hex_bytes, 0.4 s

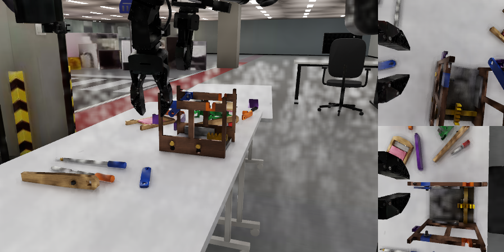R -18 79 1003, -9 100 3, -31 0 -95, 26. L -93 177 785, 1 97 26, 98 4 -18, 46. Camera 318, 0 27 96, 100 0 0

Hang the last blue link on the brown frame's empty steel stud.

7FB7F97FD8067FD7FFBA26218009407EA66866484E
